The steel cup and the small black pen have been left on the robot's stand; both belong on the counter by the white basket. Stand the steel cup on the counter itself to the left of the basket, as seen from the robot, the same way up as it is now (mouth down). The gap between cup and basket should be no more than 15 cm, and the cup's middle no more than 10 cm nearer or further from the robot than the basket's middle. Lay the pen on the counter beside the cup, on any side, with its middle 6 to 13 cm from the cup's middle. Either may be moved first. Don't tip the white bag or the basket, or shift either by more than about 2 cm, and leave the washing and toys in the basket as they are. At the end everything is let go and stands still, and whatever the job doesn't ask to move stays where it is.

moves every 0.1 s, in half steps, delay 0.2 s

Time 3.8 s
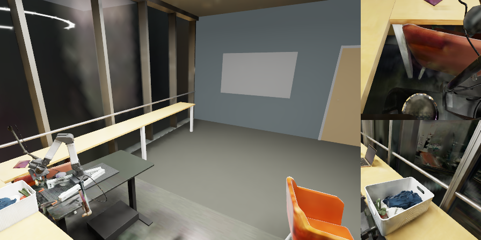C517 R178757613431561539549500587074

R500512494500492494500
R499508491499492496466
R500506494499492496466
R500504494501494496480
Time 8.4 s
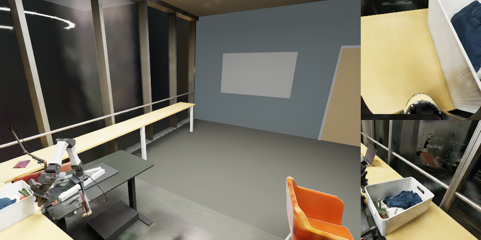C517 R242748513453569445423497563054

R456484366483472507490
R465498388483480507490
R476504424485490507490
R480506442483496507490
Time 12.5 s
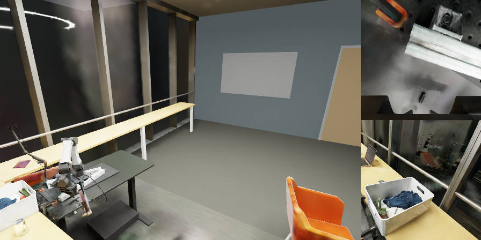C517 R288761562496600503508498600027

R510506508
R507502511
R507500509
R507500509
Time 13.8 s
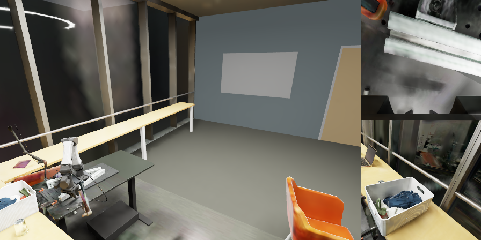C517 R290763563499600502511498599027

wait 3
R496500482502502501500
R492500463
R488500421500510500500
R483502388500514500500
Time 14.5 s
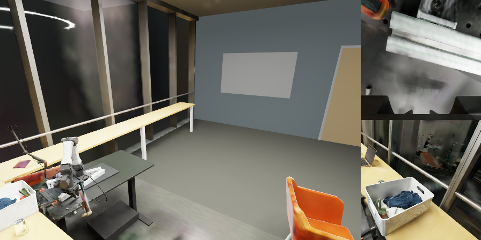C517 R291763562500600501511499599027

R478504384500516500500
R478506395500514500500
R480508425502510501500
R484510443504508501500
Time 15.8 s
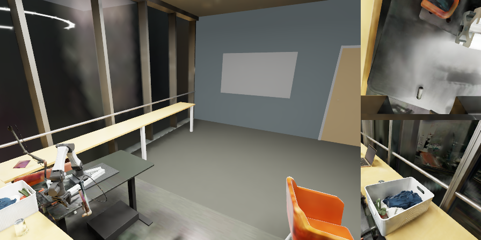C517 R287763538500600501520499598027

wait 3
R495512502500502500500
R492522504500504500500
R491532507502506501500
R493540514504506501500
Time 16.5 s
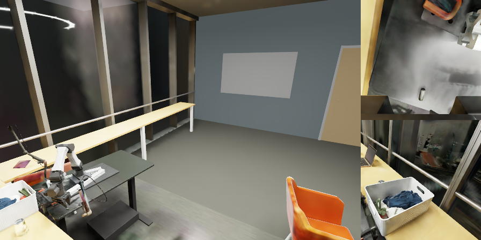C517 R286764537500600500521500598027

R494542523506506500500
R495540526508504501500
R496534524506504500500
R497532520506504500500
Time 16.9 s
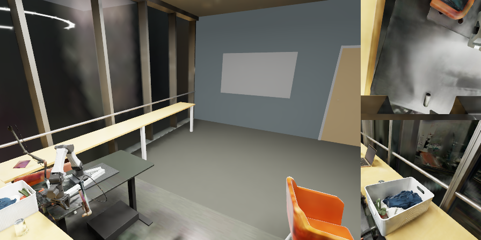C517 R286768536500600499522501598027

R496526522506504500500
R496522522506504500500
R497516520
R499516521
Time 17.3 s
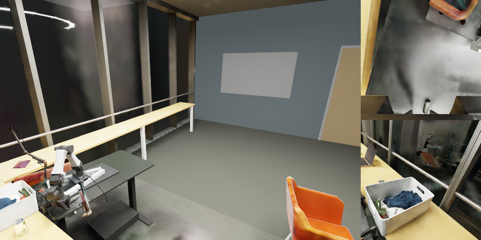C517 R286770536500600500522500598027

R499516521
R498512518
R499506508
hold
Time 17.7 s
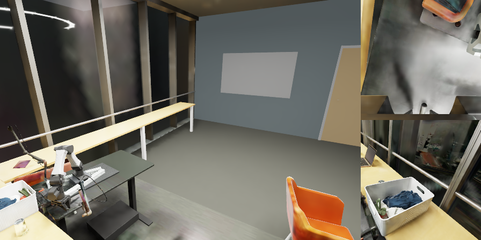C517 R285771539500600502523498597027

hold
R501504503
R503510503
R503508503500500500473
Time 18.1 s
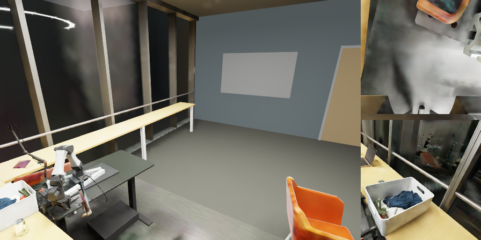C517 R285772538500600502524498597027

R503508503500500500473
R502508511504498501487
R502508511504498501493
R502508511504498501493
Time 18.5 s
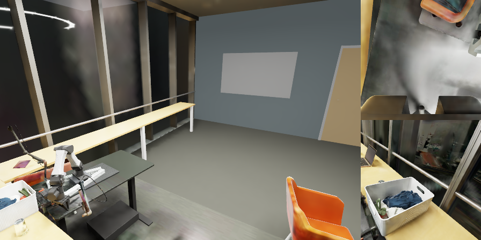C517 R285772537500600500525500597007

R502508513504498501493
R502508511
R502508511
R502508511
R502508511
R502508511
R502508511
R502508511
R502508511
R502490511504494501493
R502472511504492501493
R493446495502468505493
R485420478500444511493
R474418429488420511493
R463434400481406512493
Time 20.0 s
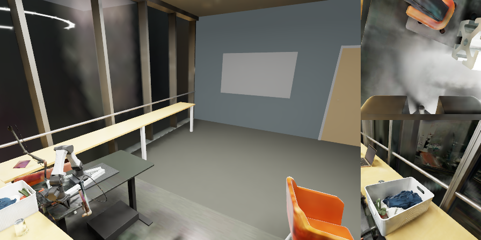C517 R284768543498599510516490598007

R450466412484400516493
R446484432491396518493
R446486438491394520493
R448482433487392519493
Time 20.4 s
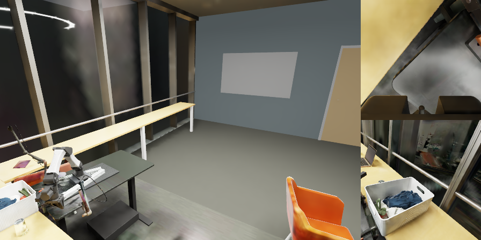C517 R280762529492600500472498596007

R448478433485392518493
R446478426482392515493
R445478423482392515493
R445478423482394515493
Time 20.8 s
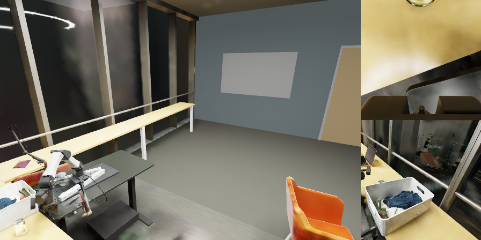C517 R273763520489599490429500571007

R446480419481392510493
R447480415480392508493
R450494414480398503493
R453508418480404502493
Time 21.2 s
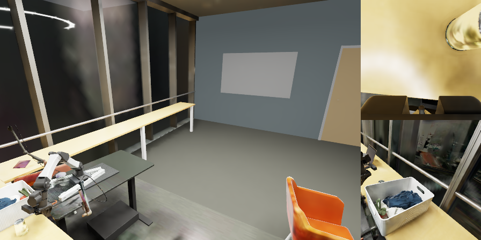C517 R265763510493597478404499529007

R468526435485430501493
R481538451489454500493
R493534466491472501493
R498524470490482499493
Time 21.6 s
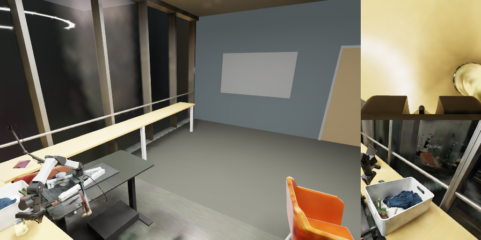C517 R258771502502596473400500493007

R499508472490488499493
R500506483494492500493
R500512489496494501493
R498516493
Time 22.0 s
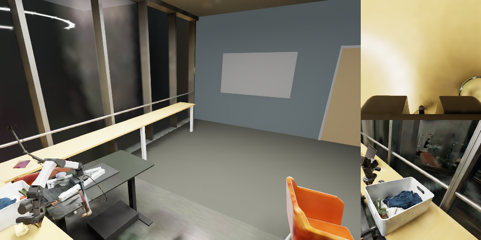C517 R258773499504595469401501489007

R499514497
R498510499
R499506497
R499504497
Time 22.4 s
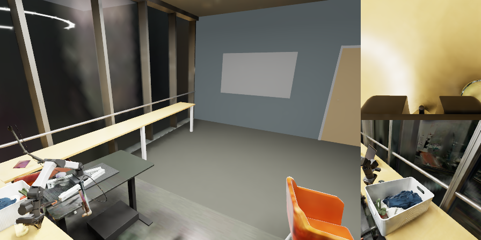C517 R258775499504595468401500489007

R499504497
R499504497
R499504497
R499504497
R499504497
R499502497500500500517
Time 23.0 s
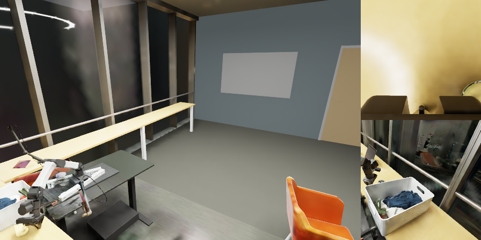C517 R258775499504595468401500487007

R498502499501500498517
R498492499501500498516
R508482501
R508458503
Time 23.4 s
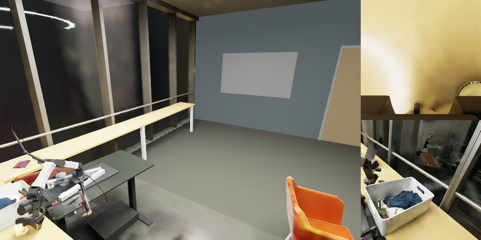C517 R256775498504594467401500487025

R506438502
R502406505
R499376504489502500500
R497354508484502503500
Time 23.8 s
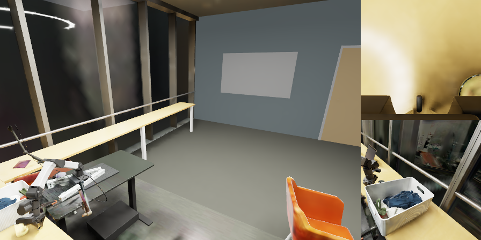C517 R257775504506597476401503487024

R497336508480502503500
R497354509480502502500
R495388513484502503500
R498426512491500501500
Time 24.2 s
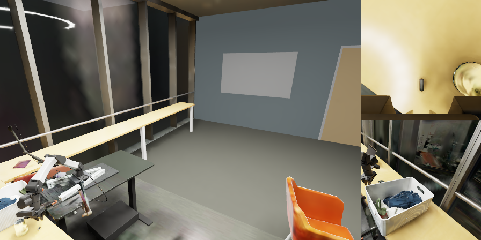C517 R257760505505596472401502487024

R498448512
R496452505493500502500
R496450501491502501500
R495452502491502501500
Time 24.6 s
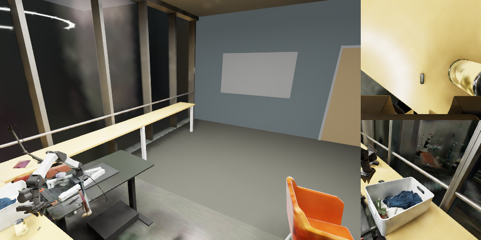C517 R257757507506596472401502486024

R496450501491502501500
R496452499491502501500
R498458495491502501500
R499474497
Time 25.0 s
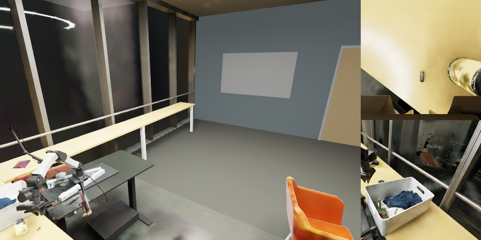C517 R257754507505595471401502487024

R500492500
R499504502
R499506502
R499506502
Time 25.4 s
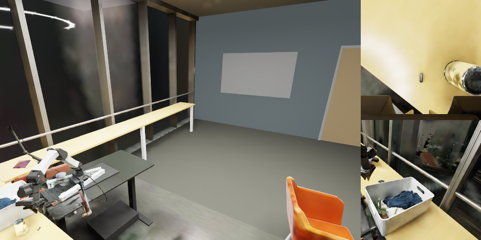C517 R257750507505595468401501487024

R500506500
R500506500
R500506500
R500506500
R500506500
R500506500
R500506500
R500506500
R500506500
R500506500
R500506500
R500504500
R500504500
R500504500
R500504500
R500504500
R500504500
R500504500
R500504500
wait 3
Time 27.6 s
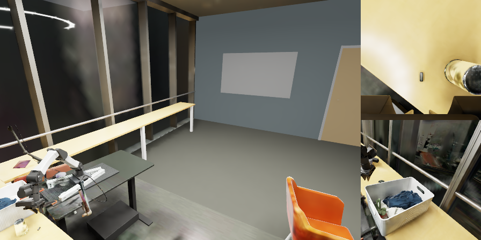C517 R257751507505595468401501487024

done
